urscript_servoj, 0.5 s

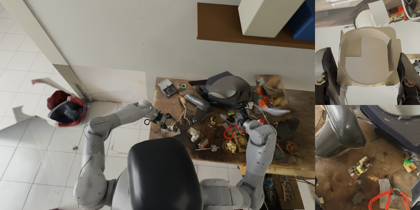R joints -96 -36 123 -106 -19 -25 70, 458 -439 229, 76 33 -56, 39 -92 -1, 126. L joints 18 -77 14 -61 -113 41 -34, 403 -106 89, -26 -83 -50, 86 -44 28, 75. Camera 27 9 1152, 44 0 -90, 3 -100 2
servoj([-1.6688, -0.6291, 2.1452, -1.8429, -0.3314, -0.4421, 1.2215]) # right
rq_move(0) # right
servoj([0.3155, -1.3404, 0.2415, -1.0564, -1.9740, 0.7202, -0.5848]) # left
rq_move(104) # left

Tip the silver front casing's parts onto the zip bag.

servoj([0.2476, -1.3640, 0.3729, -1.0494, -1.2893, -0.0578, -0.8950]) # left
rq_move(138) # left
